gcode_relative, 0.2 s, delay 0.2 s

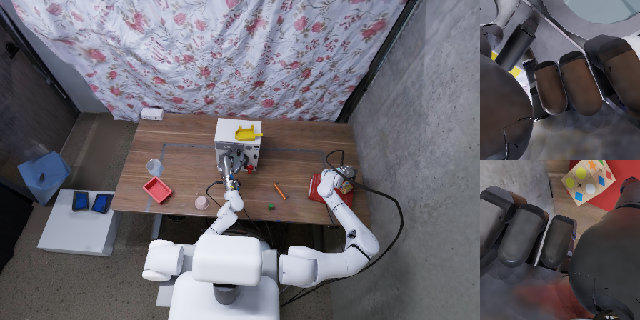R 529 -568 140, -26 -37 -89, -64 76 -12, 67, tips -72 -123 234, -71 -204 233, -25 -141 141, -5 -144 132, 11 -151 128. L 595 5 266, 80 -57 -18, 58 82 1, 17, tips -67 151 214, -69 180 218, -35 149 125, -21 153 116, -2 162 108. Camera -126 -21 1383, 52 2 -86, 7 -100 2

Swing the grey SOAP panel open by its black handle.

T1 G91 G1 X-3.7 Y46.7 Z13.6 A5.0 B-2.5 C2.6 S63.7
T2 G91 G1 X-15.4 Y3.2 Z0.8 A0.0 B-0.1 C-3.3 S12.3
